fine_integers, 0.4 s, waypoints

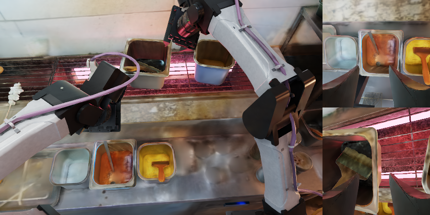R 494 -50 379, 64 16 -75, -14 -94 -33, 46. L 257 163 309, 56 10 -82, 2 -99 -11, 46. Camera -63 19 850, 56 -3 -83, -5 -100 0
49449,-4996,37888,-26898,3551,-9550,4606,25671,16277,30937,-28989,239,-8898,4624

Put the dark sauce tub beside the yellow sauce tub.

49561,-4797,37600,-26954,3561,-9519,4642,27069,27555,41597,-30446,156,-7961,4604
